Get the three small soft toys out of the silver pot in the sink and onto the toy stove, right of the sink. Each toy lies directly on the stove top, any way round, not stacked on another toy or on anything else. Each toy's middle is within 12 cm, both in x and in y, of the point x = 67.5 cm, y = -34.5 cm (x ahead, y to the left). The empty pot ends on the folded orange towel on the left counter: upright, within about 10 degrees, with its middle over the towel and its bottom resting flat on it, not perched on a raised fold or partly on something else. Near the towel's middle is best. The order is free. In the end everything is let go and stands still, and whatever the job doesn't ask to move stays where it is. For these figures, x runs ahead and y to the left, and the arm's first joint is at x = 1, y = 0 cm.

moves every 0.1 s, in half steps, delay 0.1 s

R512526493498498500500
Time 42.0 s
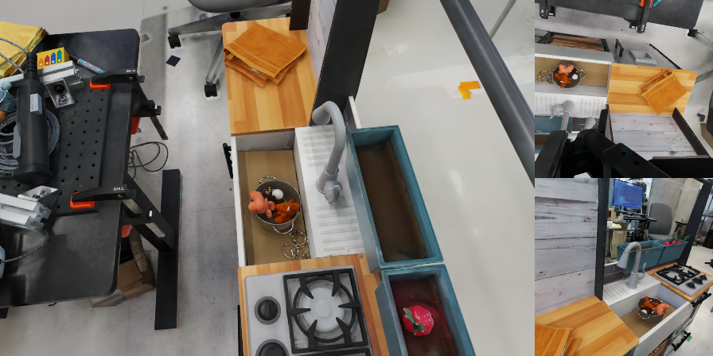C563 R441533354509598519472484595088e315467325

R524554485
R534578479494496499500
R541592473492494498500
R545596468492494498500
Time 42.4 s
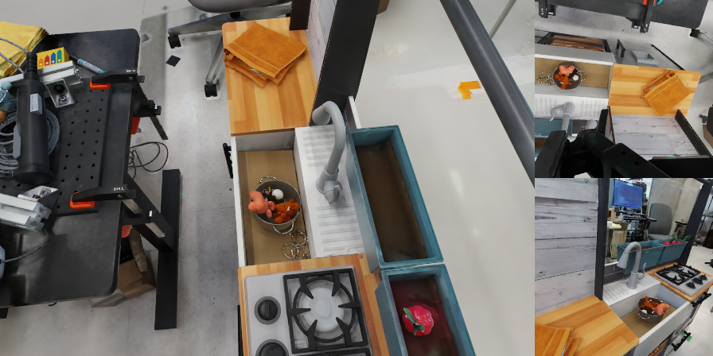C563 R443540354509598518472485595088e318466325

R546594464490492498500
R546592462490492498500
R545590459491492496500
R545588459491492496500
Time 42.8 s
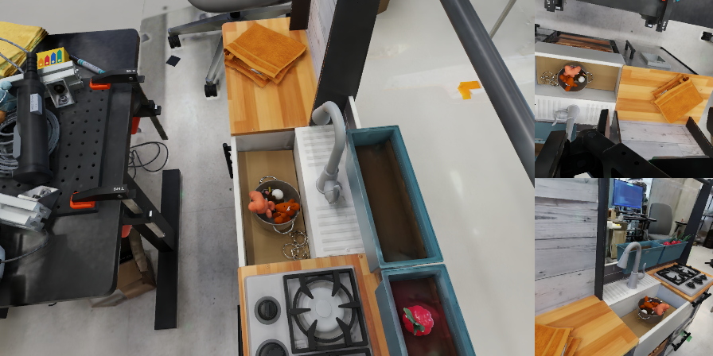C563 R449554351508598515469488594088e326463326

R545590459491492496500
R545590459490494498500
R545590459490494498500
R547590460490492498500
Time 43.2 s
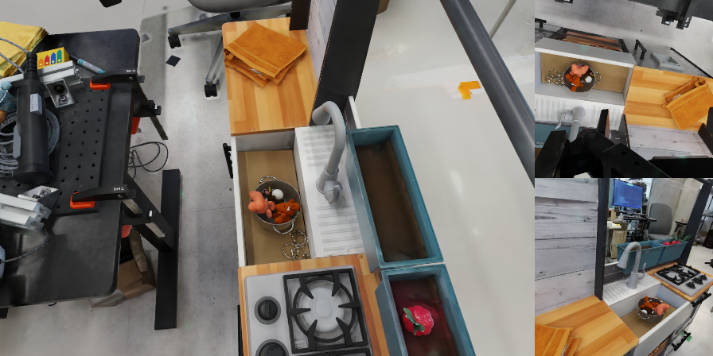C563 R454567348509599513468491594088e337461328

R547590458490492498500
R547592458490492498500
R547592458490492498500
R547592458490492498500
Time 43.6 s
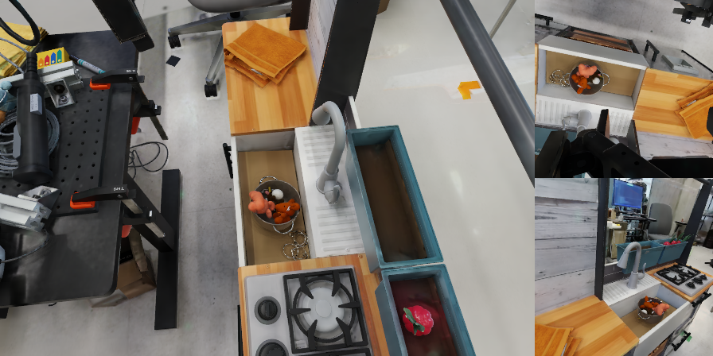C563 R460581344509599510465494594088e349460330

R549590458490492498500
R553588459490492498500
R555588460488490497500
R557588460488490497500
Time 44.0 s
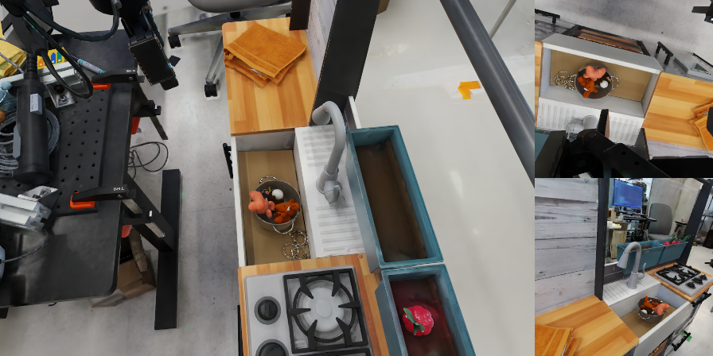C563 R464594340509599506463497593088e363461332

R557590460486488497500
R557592460486488497500
R557592460484488496500
R556592462488490497500
